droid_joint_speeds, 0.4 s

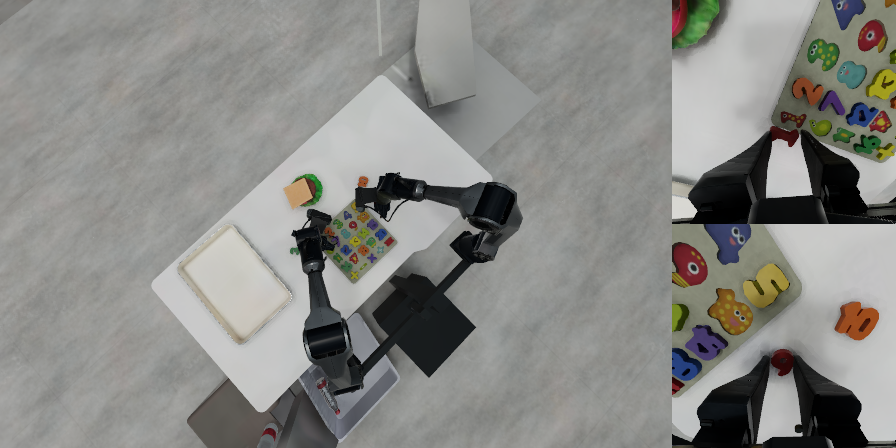R joints 22 114 -69 -2 50 -26, 331 -167 16, -1 0 -100, 76 -65 0, 27. L joints -30 123 -89 0 60 35, 372 105 42, 0 0 -100, -88 -47 0, 36. Camera 290 79 943, 9 -8 -99, -66 -75 0

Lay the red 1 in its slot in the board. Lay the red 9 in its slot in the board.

[0.00, 0.00, 0.00, 0.00, 0.00, 0.00, 0.77, -0.04, 0.03, 0.03, 0.00, -0.07, -0.08, 0.69]
